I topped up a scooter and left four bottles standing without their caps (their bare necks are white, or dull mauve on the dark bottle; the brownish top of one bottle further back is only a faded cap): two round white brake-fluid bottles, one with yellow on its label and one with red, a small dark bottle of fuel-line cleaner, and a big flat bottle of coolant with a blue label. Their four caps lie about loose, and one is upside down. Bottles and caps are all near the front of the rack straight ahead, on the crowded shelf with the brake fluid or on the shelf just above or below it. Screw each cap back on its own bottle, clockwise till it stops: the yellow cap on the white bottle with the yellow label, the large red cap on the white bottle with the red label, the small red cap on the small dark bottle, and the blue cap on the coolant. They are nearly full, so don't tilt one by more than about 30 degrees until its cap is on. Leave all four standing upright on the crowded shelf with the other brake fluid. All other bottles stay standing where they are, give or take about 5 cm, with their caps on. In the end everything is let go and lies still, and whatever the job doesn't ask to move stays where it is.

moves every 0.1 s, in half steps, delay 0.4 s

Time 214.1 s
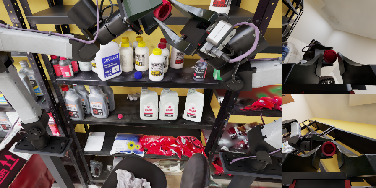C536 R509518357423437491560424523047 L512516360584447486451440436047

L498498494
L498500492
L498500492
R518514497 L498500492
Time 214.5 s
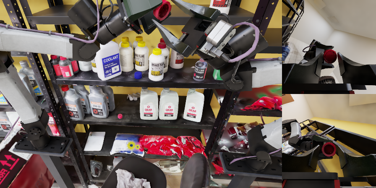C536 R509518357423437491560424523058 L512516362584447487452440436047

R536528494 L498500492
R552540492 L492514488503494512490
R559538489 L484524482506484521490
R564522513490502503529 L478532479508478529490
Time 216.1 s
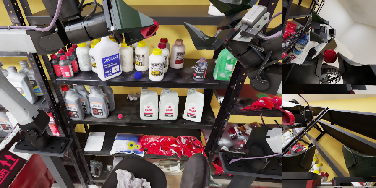C536 R534521373426436519566433534086 L505526354597477502486437424047

R541500549457502502500 L454536515517472532490
R534498540465502502500 L460530513516476529490
R534500540462500505500 L455536517517474531490
R536506546457500504500 L449542519520472534490
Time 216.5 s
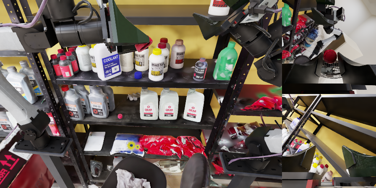C536 R543518384430439537571442540086 L501535352599496511506441419047

R532504541465500502500 L456532514516478529490
R531508545461500503500 L453538517519476530490
R532516553455500504500 L452544520520472534490
R527514544463500502500 L459540516517476531490
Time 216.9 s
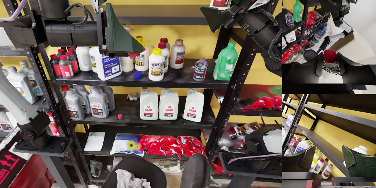C536 R551516391435444551576452544086 L497540351597509520522449417047

R531514545460500505500 L461546517517476532490
R534516547458500506500 L460558520520472536490
R532512539464500506500 L466554514517476531490
R532514541462498506500 L462554513519476530490
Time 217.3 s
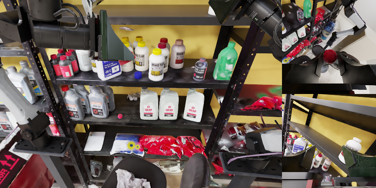C536 R560514400442451565581462544086 L490544350593521529535459416047

R538520545458498508500 L457554518519474532490
R533512536465500508500 L463544517518476526490
R534516538463500508500 L464546519520476526490
R529524537463498508500 L462546521522476525490
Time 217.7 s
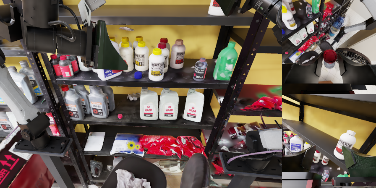C536 R567514408448460575585472545086 L486550350587531539547472417047

R536512533467500509500 L464542519521478523490
R522510519475496507500 L470532519518482518490
R514512513479494506500 L477520521513486511490
R511512511481494505500 L483508519510490506490
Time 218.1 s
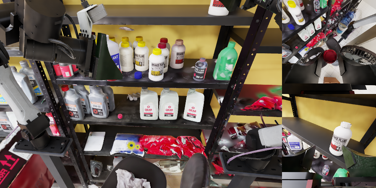C536 R574515417453473584588483544086 L482556349579538548557484419047

R514506513483496507500 L488502516509492504490
R511506511485496506500 L491502513507494502490
R508506508487494506500 L491502513507494502490
R508504506489494505500 L494502508507496502490
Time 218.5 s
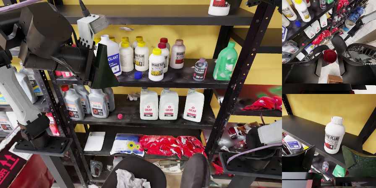C536 R579516422457481588590491542086 L479560350573542554562493422047

R508500506489494505500 L495502505505496503490
R507500504491494505500 L499502502
R505498503491494505500
R501500498493494504500
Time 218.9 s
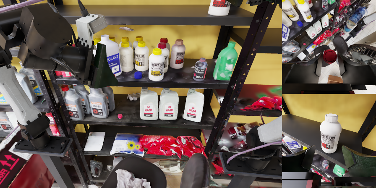C536 R582518425459486590591496541086 L478560351572541556564495423047

R499498496497492503500
R496498493499492502500
R496498493499492502500
R496498495499494502500
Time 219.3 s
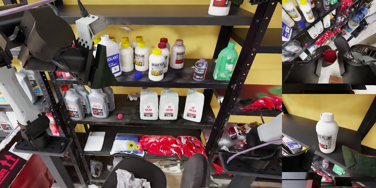C536 R584518427460489591592499540086 L477560352570541558565497424047

R496498495498494501500
R496496495
R497496497
hold
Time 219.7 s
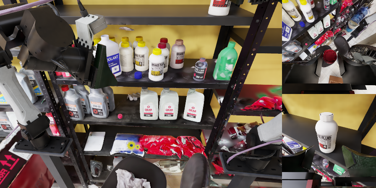C536 R584518427460490591592499540086 L477560352571541558565497424047

hold
hold
hold
hold
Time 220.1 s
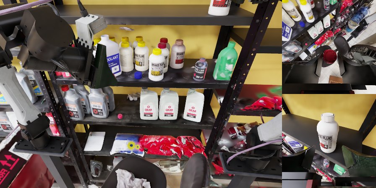C536 R584517427458490590591500542086 L477560352571541558565497424047

hold
hold
hold
hold
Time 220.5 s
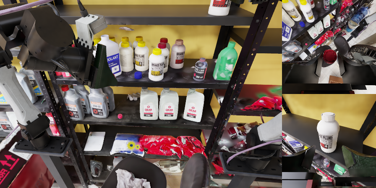C536 R584518427457491590590500543086 L477560352571541558565497424047

R496500514504502501500
R490502530509506502500
R481508545509504502500
R479514558509504502500
R480516562507504502500
R483514557509506502500
R485508544509506502500
R487506535509506502500
R489506528509504502500
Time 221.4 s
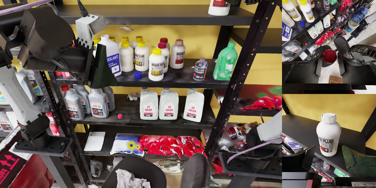C536 R581519432457490590590500543086 L477560352571541558565497424047

R489508526506504500500
R489512526
R488512524502502501500
R488512524
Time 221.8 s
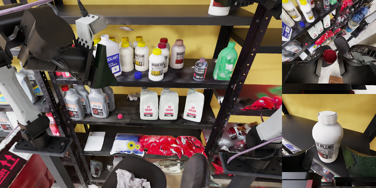C536 R578521438457489590590500543086 L477560352571541558565497424047

R489510522
R490504517
R493502512
R494502510
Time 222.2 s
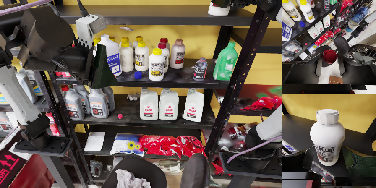C536 R577523440457489590590501543086 L477560352571541558565497424047

R494500508
R494502508
R496502507
R500502506
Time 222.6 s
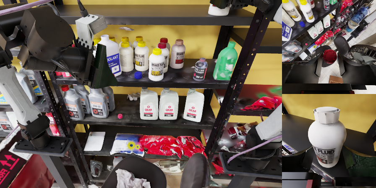C536 R576524442457489590590501543086 L477560352571541558565497424047

hold
hold
R500504500
R500506500
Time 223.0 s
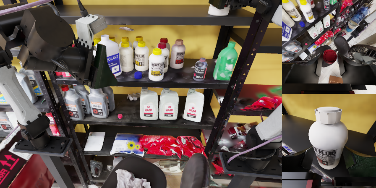C536 R576524442458487590590500543086 L477560352571541558565497424047

R500504500
hold
hold
hold
